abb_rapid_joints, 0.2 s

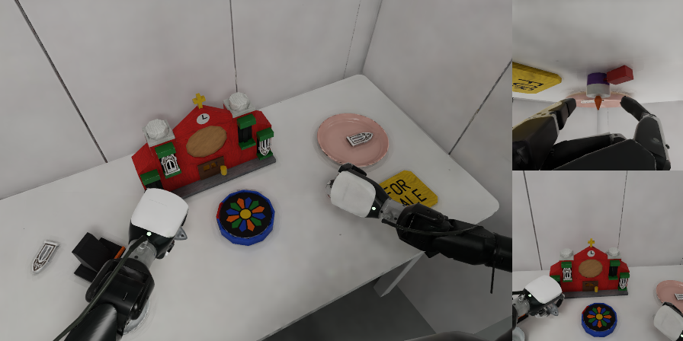R joints -3 -48 39 -20 -102 4 20, 438 -297 43, 58 -53 -62, 67 74 -1, 57, tips -11 110 179, -9 190 179, -9 118 108, -35 125 113, -59 129 105. L joints -35 45 -47 -19 45 7 -32, 477 130 116, 25 -1 -97, 61 -77 17, 30, tips 8 124 181, 8 176 179, 12 122 112, 39 125 116, 64 129 106. Camera 92 140 789, 53 -28 -80, -46 -89 0
T_ROB_R: MoveAbsJ [-2.9,-48.4,38.6,-20.1,-102.3,4.2,20.5], vmax, fine, tool0;
T_ROB_R: g_MoveTo 57.0;
T_ROB_R: Set_thumb [-10.8,110.4,178.9];
T_ROB_R: Set_index [-8.5,189.6,179.0];
T_ROB_R: Set_middle [-8.8,118.3,108.1];
T_ROB_R: Set_ring [-34.5,125.3,113.0];
T_ROB_R: Set_little [-58.8,128.8,105.5];
T_ROB_L: MoveAbsJ [-35.2,45.1,-47.1,-18.7,45.2,7.3,-31.5], vmax, fine, tool0;
T_ROB_L: g_MoveTo 30.2;
T_ROB_L: Set_thumb [8.0,123.6,180.5];
T_ROB_L: Set_index [7.9,176.5,178.7];
T_ROB_L: Set_middle [11.8,121.5,112.0];
T_ROB_L: Set_ring [39.0,125.1,115.5];
T_ROB_L: Set_little [64.0,129.0,105.7];

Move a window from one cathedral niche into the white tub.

T_ROB_R: g_MoveTo 54.5;
T_ROB_R: Set_thumb [-10.9,110.1,178.9];
T_ROB_R: Set_index [-8.6,189.9,179.0];
T_ROB_L: MoveAbsJ [-33.3,50.2,-43.5,-20.8,37.8,8.4,-33.9], vmax, fine, tool0;
T_ROB_L: g_MoveTo 10.2;
T_ROB_L: Set_thumb [8.1,123.4,180.5];
T_ROB_L: Set_index [8.0,176.7,178.7];
